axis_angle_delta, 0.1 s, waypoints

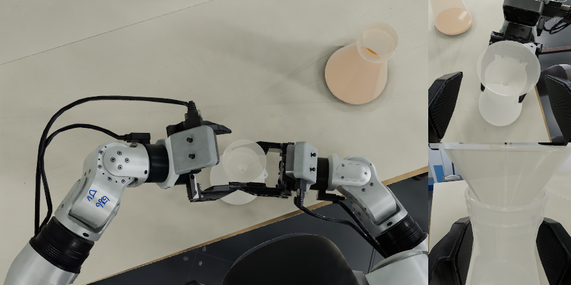R 226 -37 98, 45 89 0, 89 -45 -1, 46. L 231 -22 157, -21 -83 -52, -97 24 1, 74. Camera 93 55 933, 21 -9 -97, -37 -93 0

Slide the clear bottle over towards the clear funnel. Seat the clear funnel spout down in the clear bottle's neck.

right position: 0.0 -0.2 -0.3; rotation: -0.76 0.60 -0.26 0.8; gripper: 3.6
left position: 0.0 0.9 1.0; rotation: -0.93 0.27 -0.26 1.5; gripper: 7.6
